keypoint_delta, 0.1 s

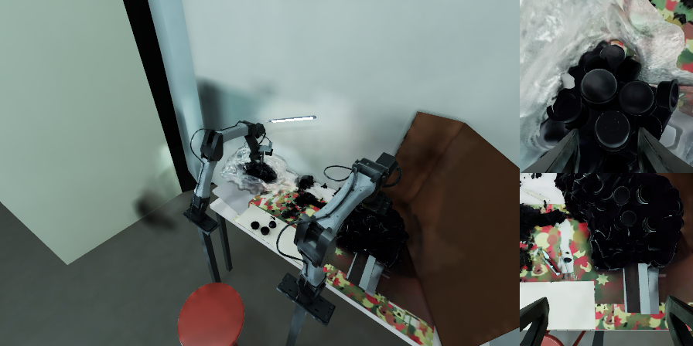R 378 555 543, 29 87 40, 79 1 -61, 98. L 6 709 1033, 34 94 -3, -20 4 -98, 49. Camera 881, 0 61 79, 100 0 0

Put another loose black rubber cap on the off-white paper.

R500500500 L501511502496500489498503498
